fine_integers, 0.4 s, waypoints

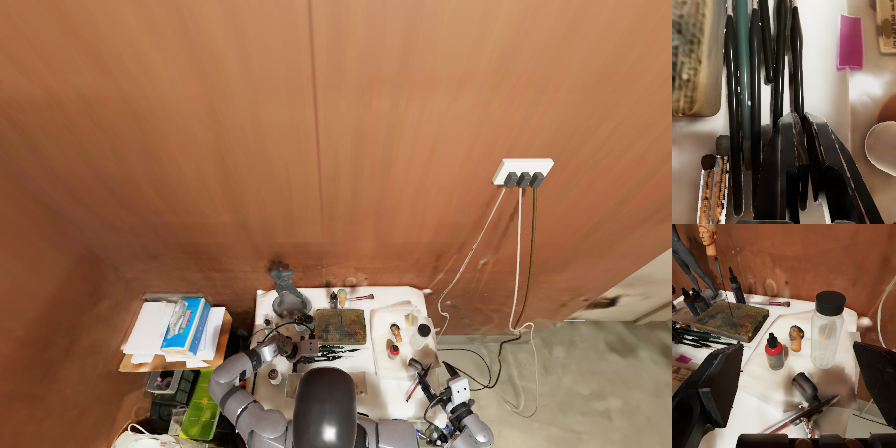R 171 -281 184, 90 37 -25, 37 -93 -6, 80. L 244 77 11, -3 -58 -81, -100 -4 6, 5. Camera -54 -10 1087, 65 1 -76, 1 -100 0
17113,-28062,18426,-22546,-3751,-17275,7980,24412,7716,1119,19034,-17929,5457,466

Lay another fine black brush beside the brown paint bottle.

17113,-28059,18428,-22531,-3765,-17283,7980,23981,7929,3041,19103,-17829,5084,0
